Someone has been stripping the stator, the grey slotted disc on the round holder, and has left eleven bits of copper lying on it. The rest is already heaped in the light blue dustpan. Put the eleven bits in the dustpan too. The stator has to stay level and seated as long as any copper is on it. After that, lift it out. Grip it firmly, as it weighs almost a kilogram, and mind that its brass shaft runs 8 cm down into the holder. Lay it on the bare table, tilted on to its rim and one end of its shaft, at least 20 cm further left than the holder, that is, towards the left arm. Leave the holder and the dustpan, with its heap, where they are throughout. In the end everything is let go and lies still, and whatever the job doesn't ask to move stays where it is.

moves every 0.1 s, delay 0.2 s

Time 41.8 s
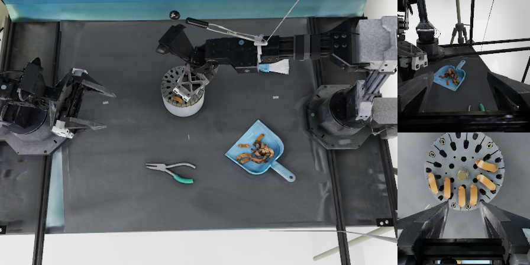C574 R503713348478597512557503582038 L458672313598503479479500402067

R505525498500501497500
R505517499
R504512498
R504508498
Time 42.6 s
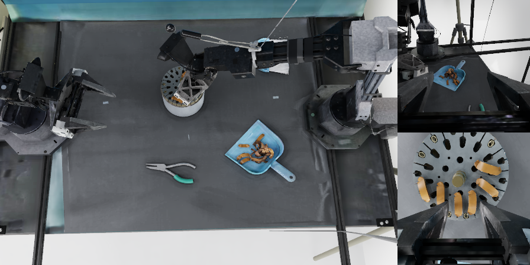C574 R504721348479597512557502582038 L458672313598503479479500402067

R502503498
R502502498
hold
hold
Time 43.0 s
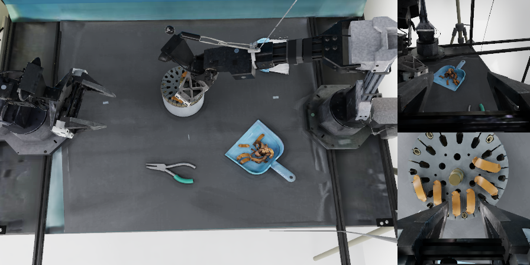C574 R505722348480597512558502581038 L458672313598503479479500402067

hold
hold
hold
hold
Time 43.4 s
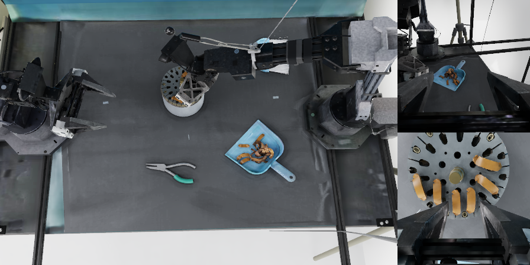C574 R505722348480597512558502582038 L458672313598503479479500402067

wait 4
R500500501500500500462
R499499501500500500462
R500500500499500500474
R499499500500500500481
R499499500500500500481
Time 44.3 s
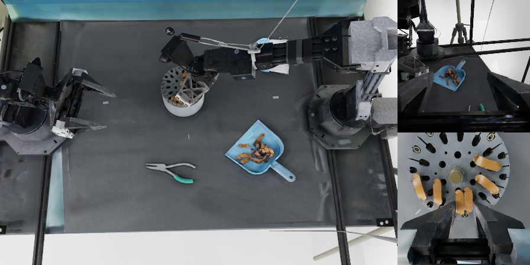C574 R505722348480597512558502582020 L458672313598503479479500402067

R499499500500500500481
R500489500
R500478501
R508464489500497500490
R516453478500493500490
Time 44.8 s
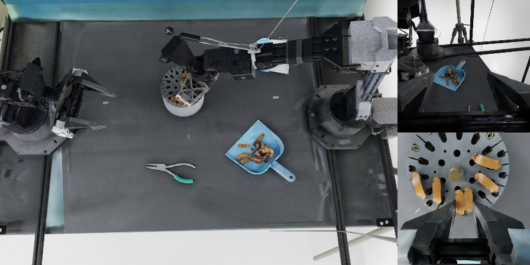C574 R506721348483598511558501581020 L458672313598503479479500402067

R529463458500485498490
R539480444500479495490
R547497439500474493490
R550506438500472492490
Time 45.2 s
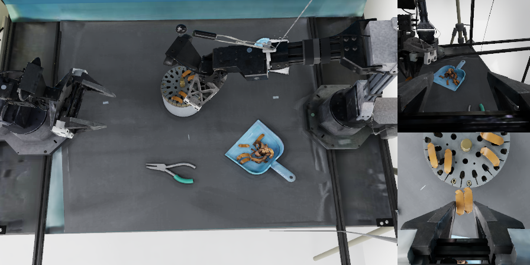C574 R515711336485598509546499589020 L458672313598503479479500402067

R549514441499471491490
R549519443498471491490
R545530448497473492490
R541539451497475493490
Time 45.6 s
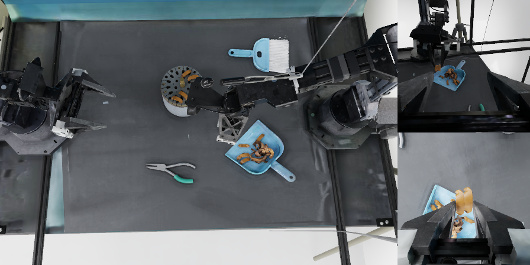C574 R530714318492600505517496599020 L458672313598503479479500402067

R529547466497481495490
R519553480498487496490
R510547493499494497490
R506538499
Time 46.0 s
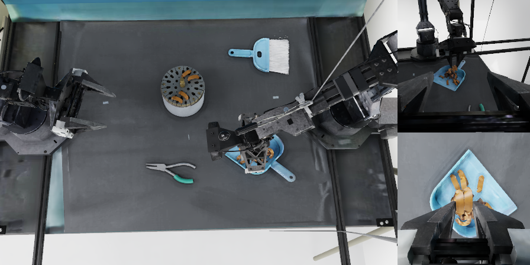C574 R544729302499600500486499599020 L458672313598503479479500402067

R504521499
R503511499
R504506500
R504504500
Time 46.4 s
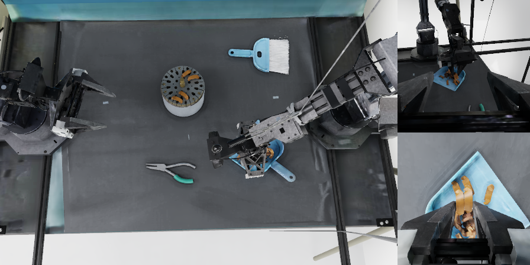C574 R544737302499600500485500599020 L458672313598503479479500402067

R504504501
R504504501
R503503500
R502502500
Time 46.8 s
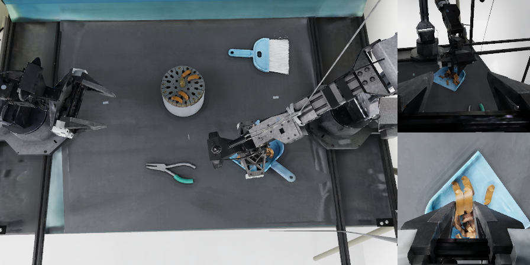C574 R545738302500600500485500599020 L458672313598503479479500402067

hold
hold
hold
R500500500500500501514
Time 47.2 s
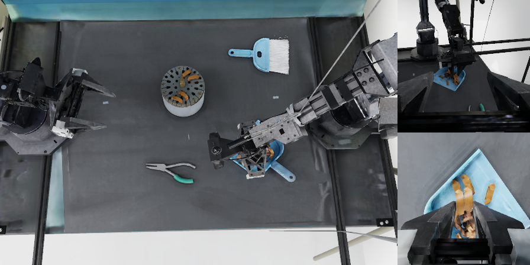C574 R545738302501600500484500599020 L458672313598503479479500402067

R500500500500500501510
R499500500500500500509
hold
hold
hold
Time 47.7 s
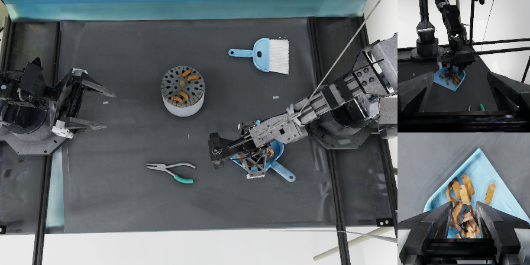C574 R546739302501600500484500599028 L458672313598503479479500402067

R499489500
R499478500
R494455505500500502500
R488439510500500504500
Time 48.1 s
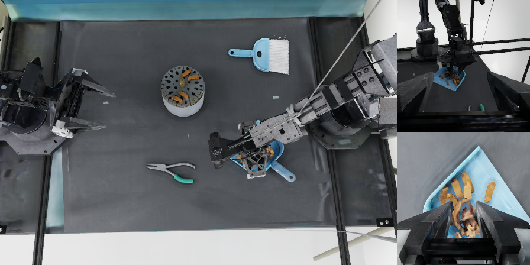C574 R547737302503600501484499599028 L458672313598503479479500402067

R477438528500499505492
R468445544500499505492
R462457557500500505494
R459465562501500506500
